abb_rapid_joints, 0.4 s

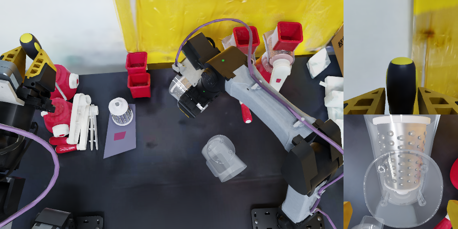R joints 34 111 98 -67 -2 -10, 337 -80 147, 13 12 -98, 70 -72 0, 92. L joints -14 48 66 -10 0 0, 287 240 490, 96 -23 14, -23 -97 0, 27. Camera 9 15 969, 32 -1 -95, -4 -100 0
T_ROB_R: MoveAbsJ [33.5,110.8,98.3,-67.3,-1.6,-10.4], vmax, fine, tool0;
T_ROB_R: g_MoveTo 91.7;
T_ROB_L: MoveAbsJ [-13.6,48.0,65.6,-9.8,0.0,0.1], vmax, fine, tool0;
T_ROB_L: g_MoveTo 27.4;

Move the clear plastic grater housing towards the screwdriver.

T_ROB_R: MoveAbsJ [33.2,113.0,93.0,-58.6,-1.9,-10.1], vmax, fine, tool0;
T_ROB_R: g_MoveTo 93.0;
T_ROB_L: g_MoveTo 0.0;
